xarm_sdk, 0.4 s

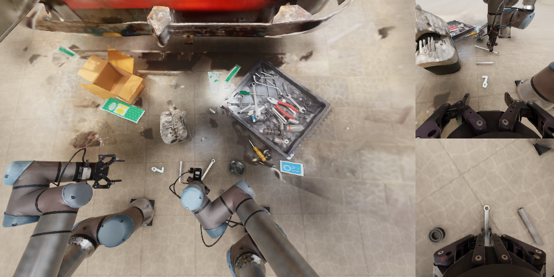R 184 1 32, 0 0 -100, 50 87 0, 12. L 243 372 156, -1 -58 -81, -100 2 0, 88. Camera 317 -63 819, 16 4 -99, 5 -100 -3
right.set_servo_cartesian([183.9, 0.9, 31.7, 180.0, -0.2, 150.2])
right.set_gripper_position(114)
left.set_servo_cartesian([242.8, 372.4, 155.9, 179.9, -35.8, -91.1])
left.set_gripper_position(850)

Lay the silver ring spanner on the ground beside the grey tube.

right.set_servo_cartesian([183.9, -0.2, 13.3, 180.1, -0.3, 150.1])
right.set_gripper_position(0)
left.set_servo_cartesian([242.8, 372.3, 155.8, 180.0, -35.8, -91.1])
left.set_gripper_position(848)
